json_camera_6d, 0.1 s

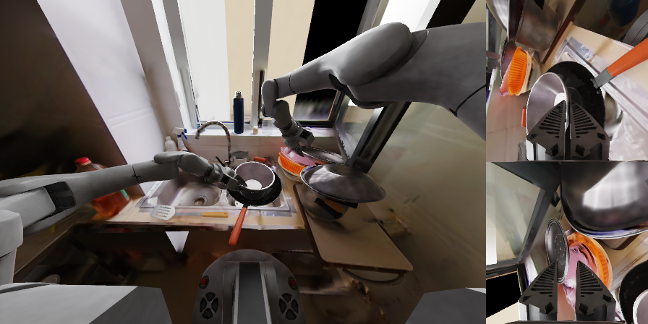R 329 -59 721, 63 39 67, -58 82 6, 48. L 6 131 717, 62 40 68, -46 88 -10, 9. Base. Camera 729, 0 -84 -54
{"right": {"position": [0.329, -0.059, 0.721], "rotation": [0.524, 0.423, -0.740, -0.575, 0.816, 0.059], "gripper": 0.048}, "left": {"position": [0.006, 0.131, 0.717], "rotation": [0.639, 0.245, -0.729, -0.458, 0.883, -0.104], "gripper": 0.009}, "base": [0.000, 0.000, 0.000]}

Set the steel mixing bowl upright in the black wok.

{"right": {"position": [0.329, -0.059, 0.721], "rotation": [0.524, 0.422, -0.740, -0.575, 0.816, 0.059], "gripper": 0.049}, "left": {"position": [0.008, 0.149, 0.723], "rotation": [0.626, 0.262, -0.735, -0.444, 0.894, -0.060], "gripper": 0.000}, "base": [0.000, 0.000, 0.000]}
